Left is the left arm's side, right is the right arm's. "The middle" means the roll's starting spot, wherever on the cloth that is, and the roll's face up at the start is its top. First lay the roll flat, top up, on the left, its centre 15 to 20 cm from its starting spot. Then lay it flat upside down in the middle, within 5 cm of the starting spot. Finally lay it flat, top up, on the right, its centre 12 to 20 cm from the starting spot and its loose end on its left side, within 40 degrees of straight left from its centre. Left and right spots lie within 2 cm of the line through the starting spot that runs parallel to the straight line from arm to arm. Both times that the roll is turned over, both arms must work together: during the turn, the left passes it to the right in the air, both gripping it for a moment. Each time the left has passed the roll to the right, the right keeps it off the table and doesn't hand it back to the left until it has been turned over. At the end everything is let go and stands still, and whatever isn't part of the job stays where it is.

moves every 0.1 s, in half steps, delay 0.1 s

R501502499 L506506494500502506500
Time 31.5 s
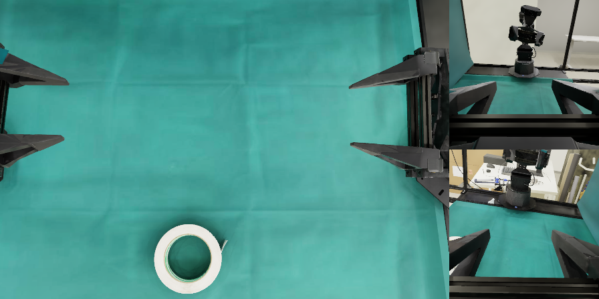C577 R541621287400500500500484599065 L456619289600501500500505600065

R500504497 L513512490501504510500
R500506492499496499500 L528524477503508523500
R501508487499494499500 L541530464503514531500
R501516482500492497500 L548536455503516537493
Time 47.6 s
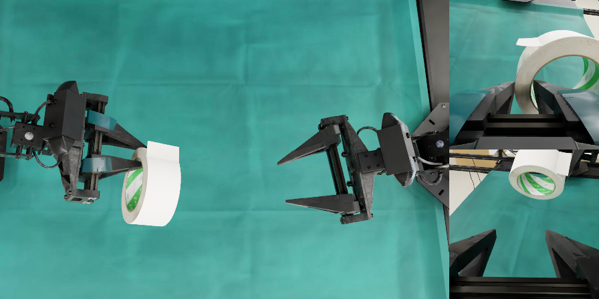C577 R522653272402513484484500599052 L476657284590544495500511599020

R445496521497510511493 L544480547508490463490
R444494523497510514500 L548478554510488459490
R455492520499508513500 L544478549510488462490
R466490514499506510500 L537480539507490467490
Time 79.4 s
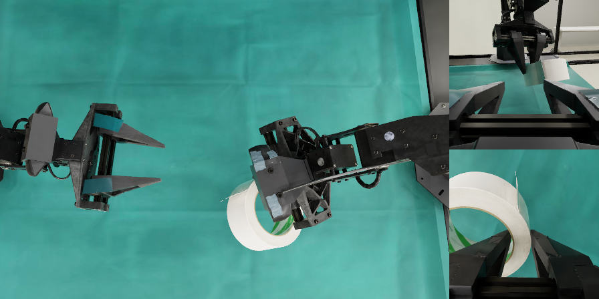C577 R517666271448585491465488593019 L481651279599501490510500599045

R508532441513476462490
R508534441513474462490
R508538446513476462490
R508540449514476460490
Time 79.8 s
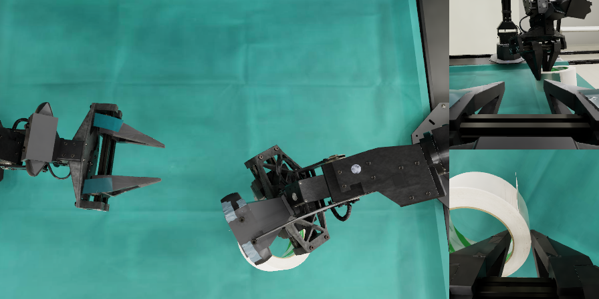C577 R520673261473596493448492585019 L481652279600501490510500600045

R508538455514480463490
R508536460513480465490
R504522473508486477490
R503520480506490483490
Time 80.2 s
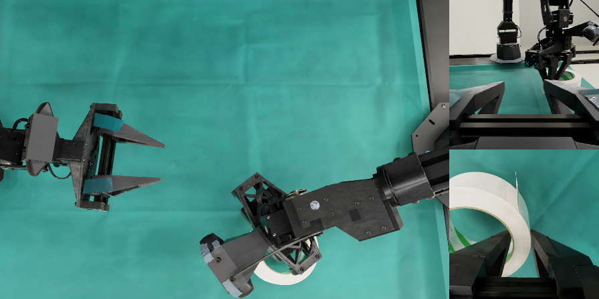C577 R521679256493600498439498579019 L481652279599501490510500600045

R501522482504492487490
R503524480504492487490
R503520483503492489490
R501516484501494493490
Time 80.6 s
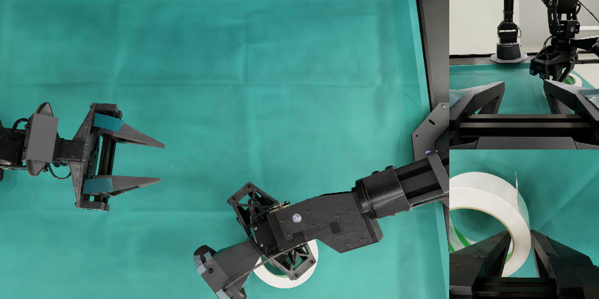C577 R522683254500600500436500577019 L481652279599501490510500600045

R501512487501496496490
R500514489
R500508489
R499506490
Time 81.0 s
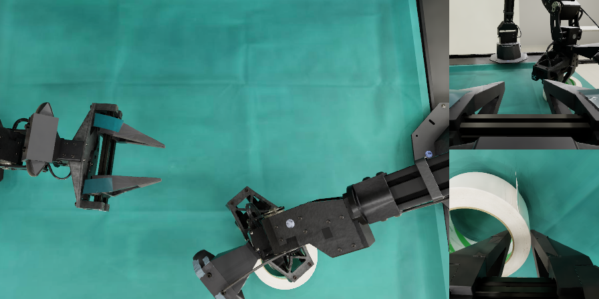C577 R522686254502600500436501577019 L481652279599501490510500600045

R500508492
R500506492
R501502493
R501502493
